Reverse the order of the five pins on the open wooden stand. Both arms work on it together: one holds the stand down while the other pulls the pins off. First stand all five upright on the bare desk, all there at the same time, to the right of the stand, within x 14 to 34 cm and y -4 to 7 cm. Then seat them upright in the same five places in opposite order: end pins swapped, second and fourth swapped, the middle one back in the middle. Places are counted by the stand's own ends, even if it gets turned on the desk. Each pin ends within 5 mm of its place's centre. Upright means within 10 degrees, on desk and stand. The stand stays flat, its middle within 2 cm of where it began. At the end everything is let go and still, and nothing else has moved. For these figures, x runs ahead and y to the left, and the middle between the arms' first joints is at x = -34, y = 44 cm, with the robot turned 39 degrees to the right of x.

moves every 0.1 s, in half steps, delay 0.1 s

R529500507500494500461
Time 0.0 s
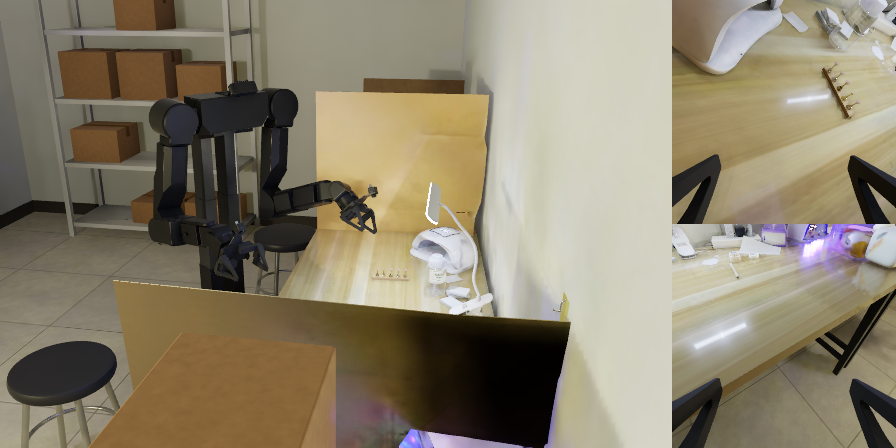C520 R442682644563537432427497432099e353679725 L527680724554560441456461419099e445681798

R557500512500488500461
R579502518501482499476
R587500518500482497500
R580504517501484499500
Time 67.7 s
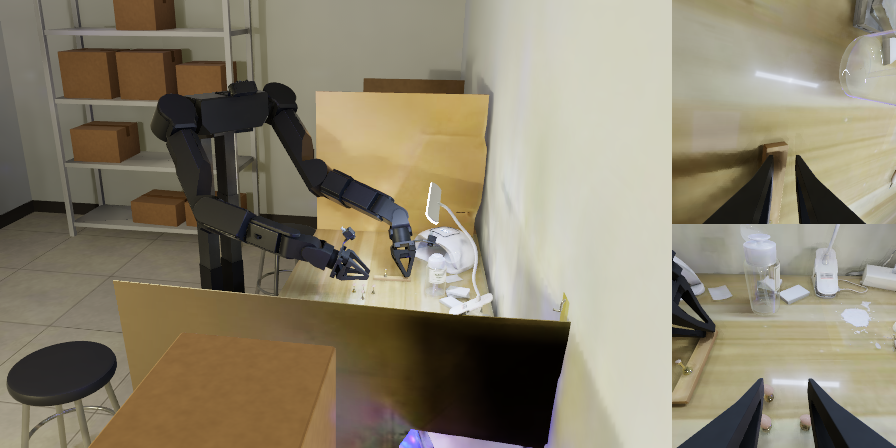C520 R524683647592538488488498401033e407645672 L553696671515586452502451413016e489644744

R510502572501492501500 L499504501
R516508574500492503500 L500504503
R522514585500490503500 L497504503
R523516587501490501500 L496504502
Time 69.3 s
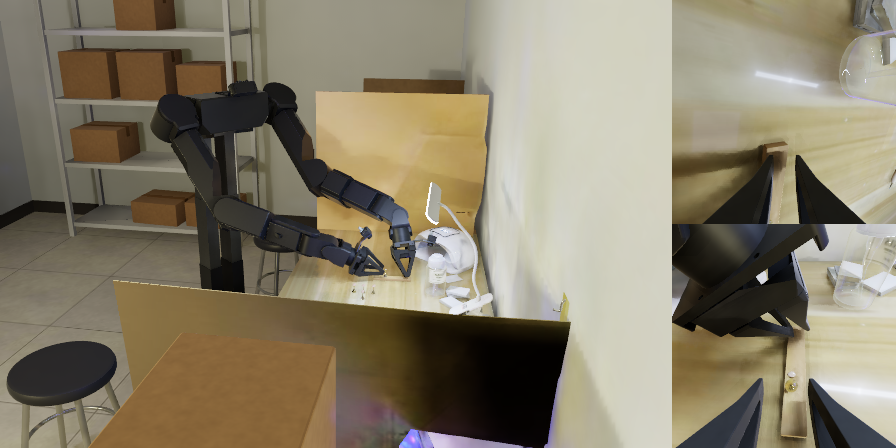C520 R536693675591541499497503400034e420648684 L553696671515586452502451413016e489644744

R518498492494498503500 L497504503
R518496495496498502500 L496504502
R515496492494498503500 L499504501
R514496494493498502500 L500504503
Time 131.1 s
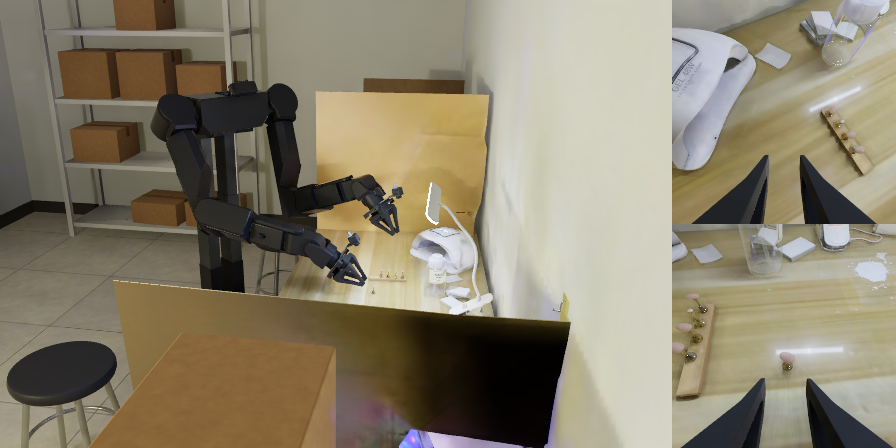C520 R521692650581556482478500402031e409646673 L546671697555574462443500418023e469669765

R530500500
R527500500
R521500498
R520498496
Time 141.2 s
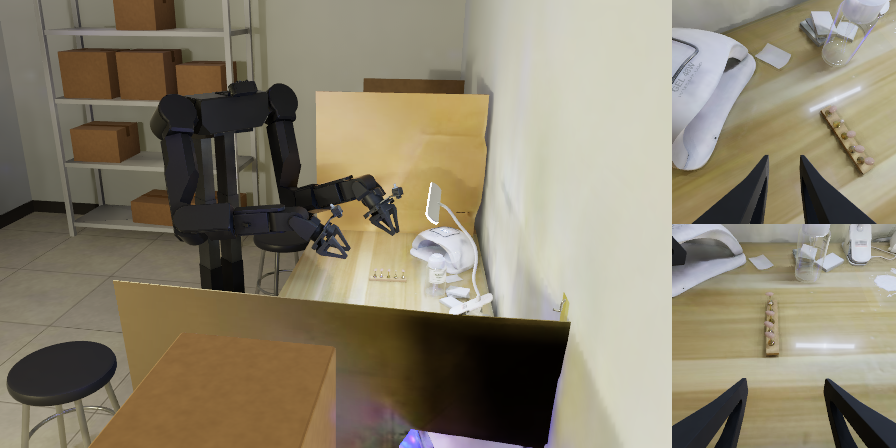C520 R509677671582555487486498401058e392651670 L546671697555574462443500418023e469669765

R494504497
R494504497
R494504497
R496504499
R497502497
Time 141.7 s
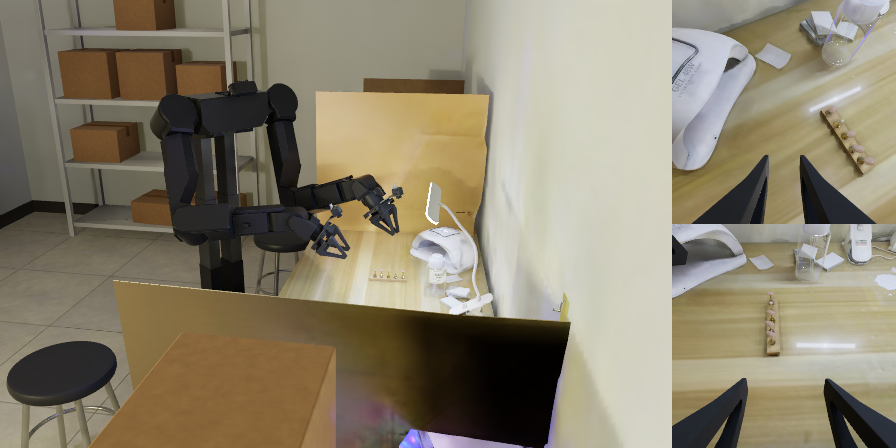C520 R509677671582555487485499401058e392651671 L546671697555574462443500418023e469669765

R498500496
hold
hold
hold
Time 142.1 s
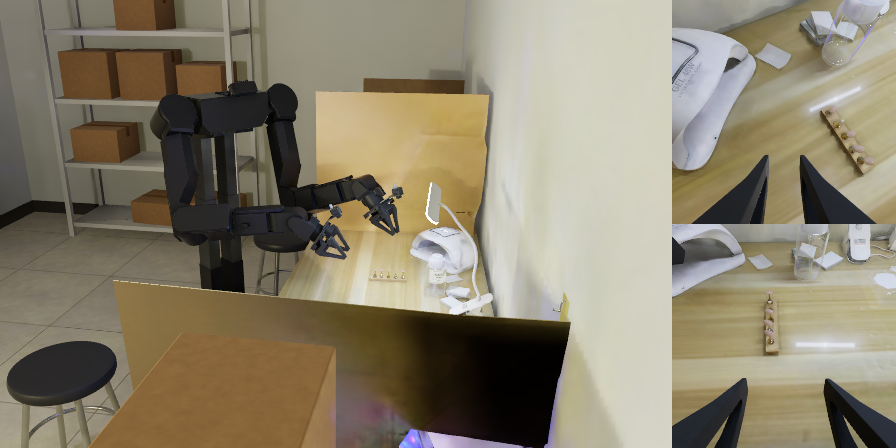C520 R508677671582555487485499401058e392652671 L546671697555574462443500418023e469669765

hold
hold
hold
hold
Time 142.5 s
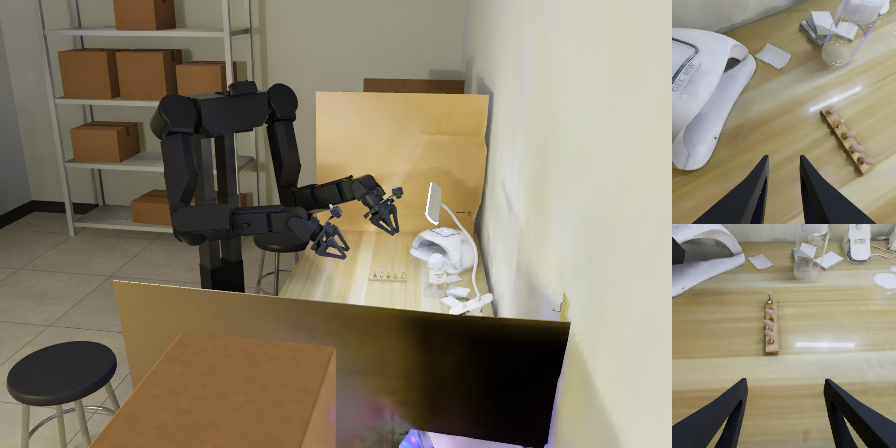C520 R508677671582555487485499401058e392652671 L546671697555574462443500418023e469669765

hold
hold
hold
hold
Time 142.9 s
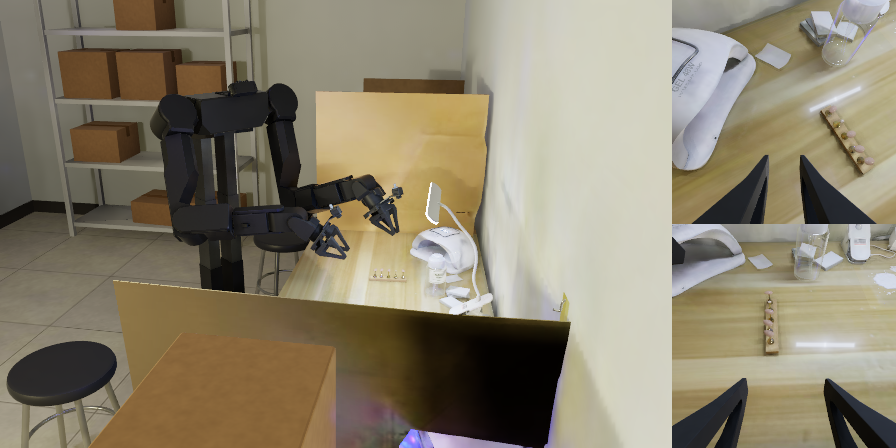C520 R508677671582555487485499401058e392652671 L546671697555574462443500418023e469669765

hold
hold
hold
hold
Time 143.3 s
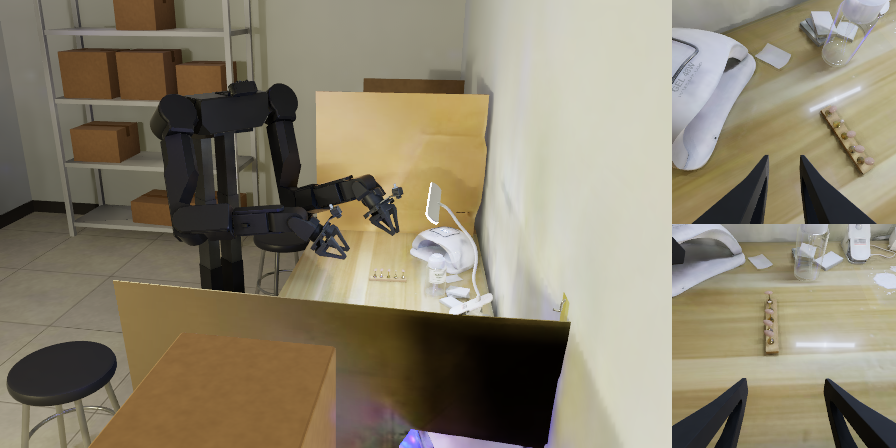C520 R508677671582555487485499401058e392652671 L546671697555574462443500418023e469669765

done
